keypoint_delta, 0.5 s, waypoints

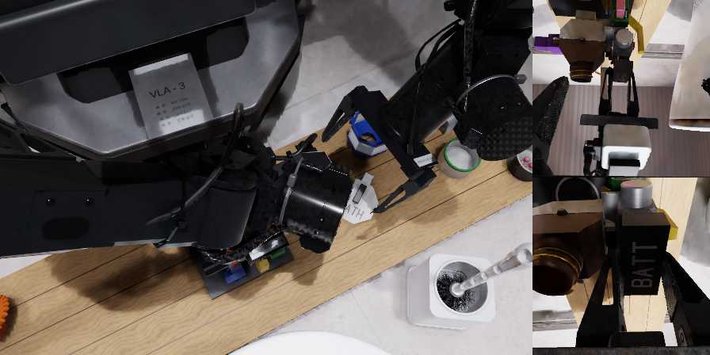R -16 600 155, 3 100 -4, 45 -5 -89, 26. L 105 552 217, -51 79 -33, 53 -1 -85, 101. Camera 912, 0 94 35, 100 0 0

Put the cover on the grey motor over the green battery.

R499507499509499479486502525 L500500500502500496497500503
